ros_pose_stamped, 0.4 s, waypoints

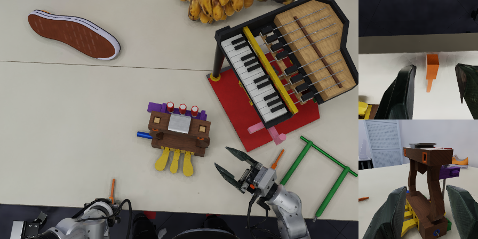R 254 -67 130, 58 80 17, 81 -59 0, 42. L 167 213 13, 34 -2 -94, 8 100 0, 39. Camera 87 38 933, 31 0 -95, -2 -100 0
right_pose: {position: {x: 0.2542, y: -0.0665, z: 0.1305}, orientation: {x: -0.573, y: -0.293, z: -0.683, w: 0.346}}
right_gripper: {position: 0.0422}
left_pose: {position: {x: 0.1674, y: 0.2128, z: 0.0129}, orientation: {x: 0.039, y: 0.984, z: -0.004, w: 0.175}}
left_gripper: {position: 0.0390}

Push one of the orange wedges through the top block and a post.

right_pose: {position: {x: 0.2543, y: -0.0668, z: 0.1305}, orientation: {x: -0.573, y: -0.293, z: -0.683, w: 0.346}}
right_gripper: {position: 0.0423}
left_pose: {position: {x: 0.1674, y: 0.2133, z: 0.0129}, orientation: {x: 0.039, y: 0.984, z: -0.003, w: 0.175}}
left_gripper: {position: 0.0000}
